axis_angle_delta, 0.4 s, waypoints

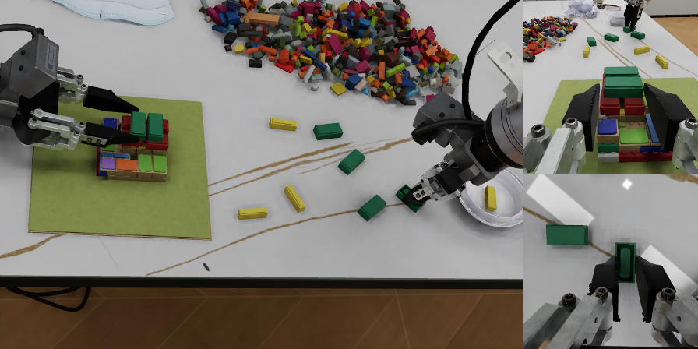R 549 -490 14, 25 18 -95, 60 -80 0, 16. L 622 -162 50, -10 -98 -18, -99 11 -1, 39. Camera -15 -13 854, 55 -28 -78, -16 -96 23

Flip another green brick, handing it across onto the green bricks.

right position: -0.1 0.0 1.2; rotation: 0.99 -0.06 0.13 0.4; gripper: 0.5
left position: 0.0 0.0 0.1; rotation: 0.08 -0.49 -0.87 0.1; gripper: 3.9
